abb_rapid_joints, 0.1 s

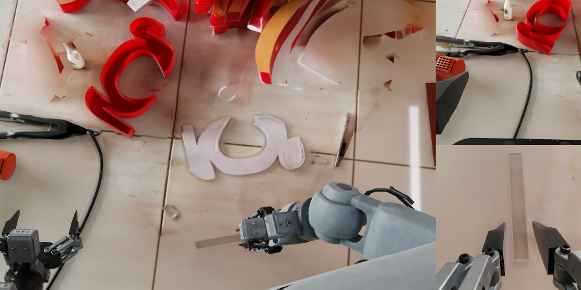R joints -74 60 -15 94 -22 -21 -37, 172 3 26, 5 52 -85, 100 -10 0, 28. L joints 117 -62 -50 -115 -23 9 19, 300 335 230, 78 -22 -58, -27 -96 -1, 101. Camera 126 68 1202, 21 -6 -98, -26 -96 0
T_ROB_R: MoveAbsJ [-74.2,60.4,-15.3,94.1,-22.0,-21.4,-37.3], vmax, fine, tool0;
T_ROB_R: g_MoveTo 28.4;
T_ROB_L: MoveAbsJ [117.4,-62.3,-49.8,-114.6,-22.8,8.8,18.8], vmax, fine, tool0;
T_ROB_L: g_MoveTo 101.4;

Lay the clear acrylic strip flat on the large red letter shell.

T_ROB_R: MoveAbsJ [-74.0,61.0,-15.6,92.4,-22.2,-20.4,-36.8], vmax, fine, tool0;
T_ROB_R: g_MoveTo 27.7;
